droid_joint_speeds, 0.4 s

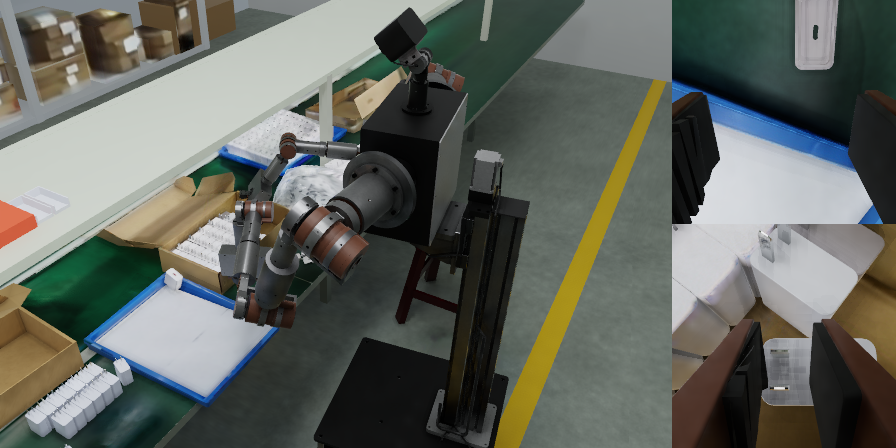R joints -69 67 75 -84 30 63 -4, 721 -257 87, 51 26 -82, 46 -89 1, 17. L joints -114 -96 145 -87 -17 100 4, 512 99 86, 2 -6 -100, -96 -27 0, 49. Torso joints 581. Base. Camera -247 1325 1286, 30 -77 -56, -93 -37 0

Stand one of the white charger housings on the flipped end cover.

[0.00, 0.00, 0.00, 0.00, 0.00, 0.00, 0.00, 1.00, 0.18, 0.62, -0.42, -0.76, -0.30, -0.02, 0.30, 0.11, 0.000, 0.000, 0.000, 0.000]
